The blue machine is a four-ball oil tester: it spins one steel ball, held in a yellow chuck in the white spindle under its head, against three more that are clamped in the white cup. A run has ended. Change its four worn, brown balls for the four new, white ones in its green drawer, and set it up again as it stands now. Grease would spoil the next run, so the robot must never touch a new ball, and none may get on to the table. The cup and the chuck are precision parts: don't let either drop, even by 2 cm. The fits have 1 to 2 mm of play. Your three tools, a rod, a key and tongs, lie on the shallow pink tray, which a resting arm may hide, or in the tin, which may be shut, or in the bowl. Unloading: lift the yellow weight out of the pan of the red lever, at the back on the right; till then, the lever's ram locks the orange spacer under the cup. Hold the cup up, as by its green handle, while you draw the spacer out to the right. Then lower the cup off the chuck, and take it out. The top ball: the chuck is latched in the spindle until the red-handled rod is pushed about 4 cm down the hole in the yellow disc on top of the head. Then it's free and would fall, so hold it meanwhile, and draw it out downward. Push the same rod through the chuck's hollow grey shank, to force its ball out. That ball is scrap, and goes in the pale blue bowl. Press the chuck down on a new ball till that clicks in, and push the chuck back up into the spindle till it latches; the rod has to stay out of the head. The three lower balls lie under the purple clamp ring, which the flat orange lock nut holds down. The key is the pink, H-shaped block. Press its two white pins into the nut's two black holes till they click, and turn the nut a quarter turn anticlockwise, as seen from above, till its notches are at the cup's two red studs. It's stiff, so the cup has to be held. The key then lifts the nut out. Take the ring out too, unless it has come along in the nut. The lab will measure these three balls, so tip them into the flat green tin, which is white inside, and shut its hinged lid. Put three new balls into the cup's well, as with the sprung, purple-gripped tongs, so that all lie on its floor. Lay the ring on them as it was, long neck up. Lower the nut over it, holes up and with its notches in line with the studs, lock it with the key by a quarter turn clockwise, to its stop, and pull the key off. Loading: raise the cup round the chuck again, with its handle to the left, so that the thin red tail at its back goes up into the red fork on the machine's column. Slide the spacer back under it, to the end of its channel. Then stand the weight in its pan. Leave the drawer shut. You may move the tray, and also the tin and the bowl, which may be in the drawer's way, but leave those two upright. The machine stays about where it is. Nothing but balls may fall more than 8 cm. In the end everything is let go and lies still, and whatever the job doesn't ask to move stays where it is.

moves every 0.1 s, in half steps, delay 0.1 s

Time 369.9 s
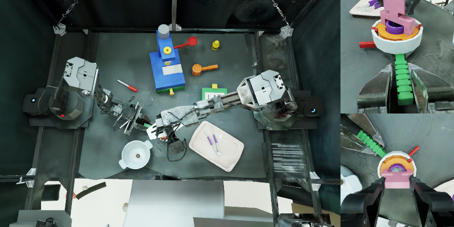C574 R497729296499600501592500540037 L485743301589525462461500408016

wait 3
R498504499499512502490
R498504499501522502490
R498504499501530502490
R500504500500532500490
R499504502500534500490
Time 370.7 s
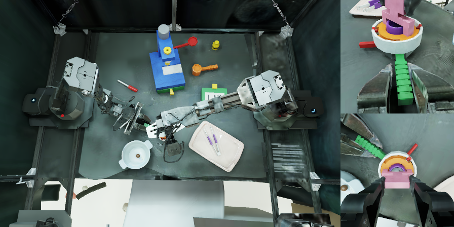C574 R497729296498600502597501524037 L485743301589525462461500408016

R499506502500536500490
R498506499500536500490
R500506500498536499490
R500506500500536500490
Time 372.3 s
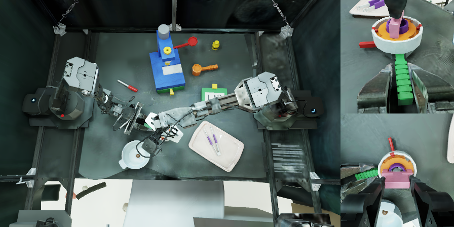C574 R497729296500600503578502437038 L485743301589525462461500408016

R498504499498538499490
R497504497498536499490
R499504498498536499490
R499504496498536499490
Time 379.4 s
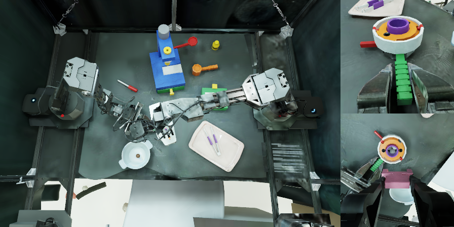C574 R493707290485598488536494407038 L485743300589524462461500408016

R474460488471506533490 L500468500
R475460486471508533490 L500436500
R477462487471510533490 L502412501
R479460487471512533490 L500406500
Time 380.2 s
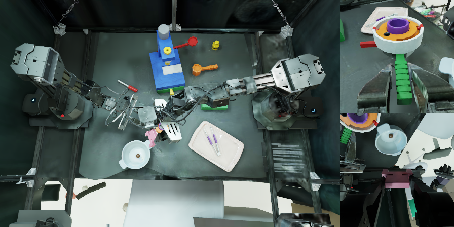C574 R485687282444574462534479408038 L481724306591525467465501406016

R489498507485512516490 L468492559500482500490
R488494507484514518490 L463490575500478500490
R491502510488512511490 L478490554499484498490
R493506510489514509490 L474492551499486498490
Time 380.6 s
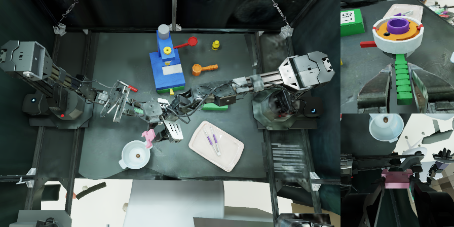C574 R484683282434563460531474408037 L475723317594525477476501403016

R492506512486514512490 L468492557501484498490
R492504512485518514490 L462490572501478498490
R493510510489514509490 L473494555498484499490
R494518513489516507490 L474494553498486499490
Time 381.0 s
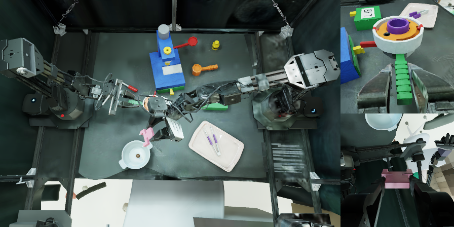C574 R483680283425554461526470408037 L469722326596525486486501401016

R496522513489518509490 L468494557498484499490
R496522513486520512490 L462492572500478500490
R499532518488524513490 L458492577500478500490
R501542523488528511490 L457496573500480500490
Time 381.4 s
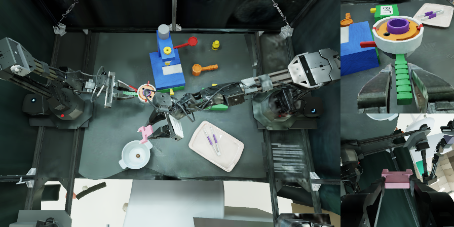C574 R482680285418545465520465408037 L464720335597524495495501400016

R503544524489526509490 L461498566500480500490
R508556528494528507490 L463498562500482500490
R512568535494532505490 L462496564499482502490
R513572533498530501490 L462496564498482501490
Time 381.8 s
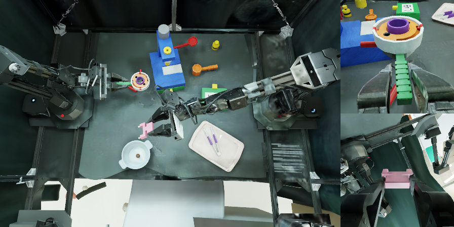C574 R483685290409535479506460409038 L456719349597524508508501400016

R519582535500530500490 L475500555500486500490
R524594539503532497490 L490502547500488500490
R526602539506530493490 L497502543500490500490
R519584527507520492490 L501502532
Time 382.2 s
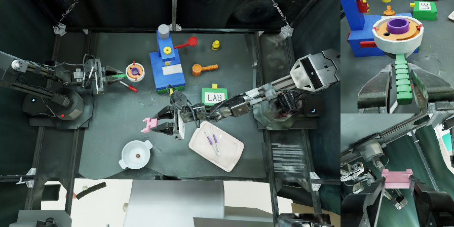C574 R486692295405531496490458410037 L452720356596525515516500401016

R518582522509516490490 L509504526
R521580521510514488490 L515504519
R521582519510512488490 L519504514
R520576516510510488490 L517502512
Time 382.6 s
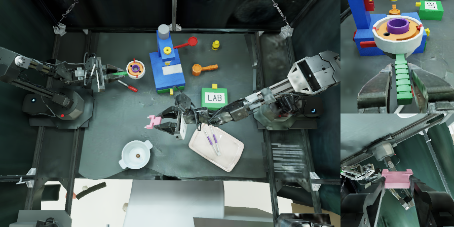C574 R488698298405532504483460410037 L453721358595525518518500402016

R518570516509510490490 L515502513
R517566513509508490490 L513502512
R516560511507506490490 L512502510
R514558510507504490490 L514502510
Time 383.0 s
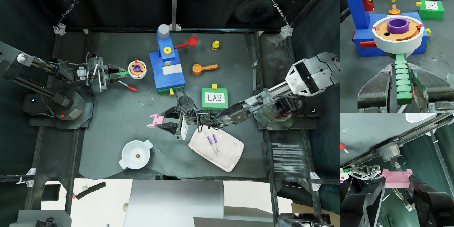C574 R490702300406533510477462410037 L454721358595525518519500402016

R515560513507504490490 L512502510
R513560512509506490490 L514500510
R512556508509504490490 L512500510
R511550505507502492490 L508500509
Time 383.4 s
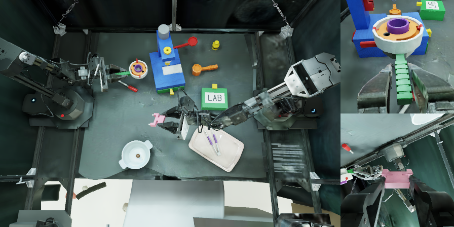C574 R491705302407534514474464411037 L455722359595525518519500402016

R509546505505500491490 L506498508
R509546505505500491490 L506498508
R507544506505500491490 L506498508
R509544505505500491490 L506498508
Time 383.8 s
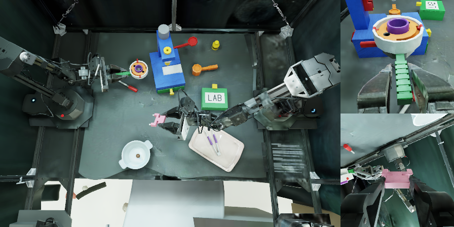C574 R492707302407534514474465410037 L455722359595525518518500402016

R505532504504500493490 L506498508
R503516503 L503500505
R501510502
R501506502
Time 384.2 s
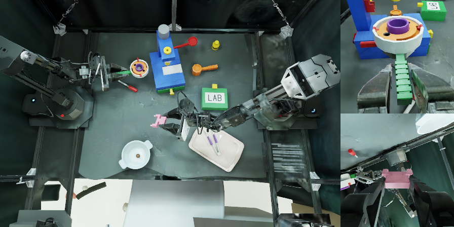C574 R492710302408537514473467410037 L456722360595525518519500402016

R501504502
hold
hold
R515522513507508498490
R531546522512516495490
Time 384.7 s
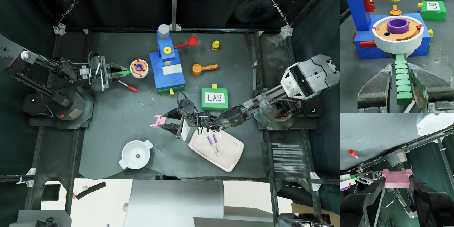C574 R493712303409537516471468410037 L456722360595525518518500402016

R542562527516520494490
R533548516514514496490
R538546518516512494490
R546550522519514493490
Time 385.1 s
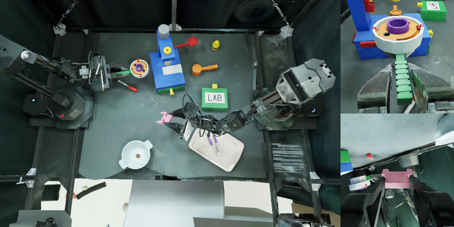C574 R499721308412538529461477411037 L456722360595525518518500402016

R553558526522518490490
R535536515516512494490
R533536514516510494490
R535538517516508494490
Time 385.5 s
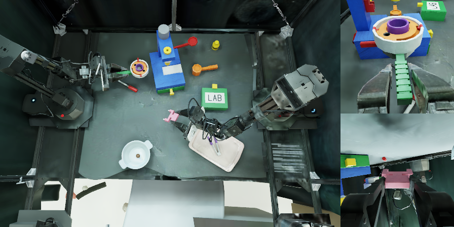C574 R506729312417538540452488413037 L456722360595525518518500402016

R537542515517508493490
R526528510512506495490
R517526505505502497490
R510528501
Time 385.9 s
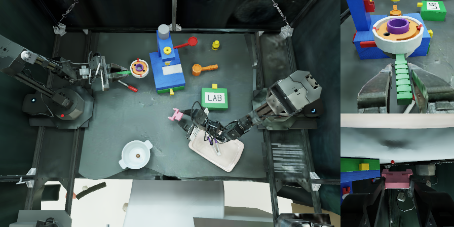C574 R510734314419537546449496414037 L456722360595525518518500402016

R506526500
R502522499
R502520499
R502512499
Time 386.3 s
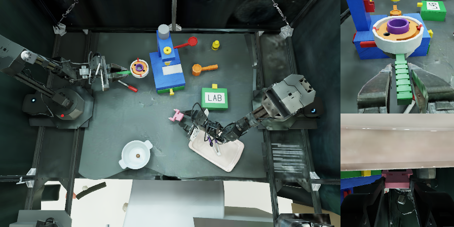C574 R511738314419537546449497414037 L456722360595525518518500402016

R502512499
R502514499
R502516499
R501508498
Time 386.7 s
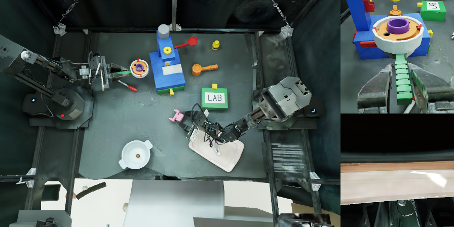C574 R511741314420537546449498414037 L456722360595525518518500402016

hold
hold
R499498496
R499498498
hold
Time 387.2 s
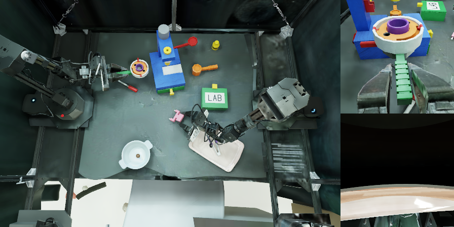C574 R511742314420537546449498414037 L456722360595525518518500402016

R499498496
hold
R499498498500500500515
R500498500500502500515
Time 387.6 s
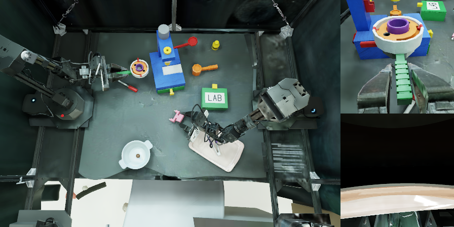C574 R511742314419537546449497414038 L456722360595525518518500402016

R500498500502502501513
hold
hold
hold
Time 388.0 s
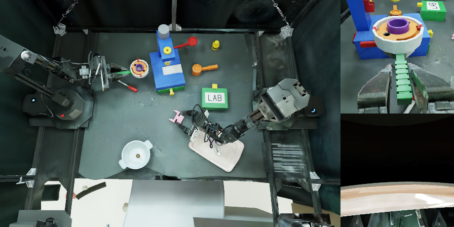C574 R511742314420537547449497414051 L456722360595525518518500402016

hold
hold
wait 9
R511474493 L510502501
R522448488 L520504502
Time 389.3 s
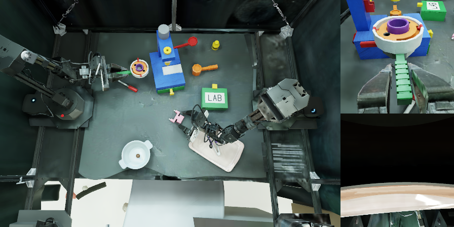C574 R511742314420536548448498414051 L456722360595525518519500402016

R524438484 L524504503
R511436505495498496500 L528504504
R498432527492498493500 L531504507
R496452528493500496500 L524504505
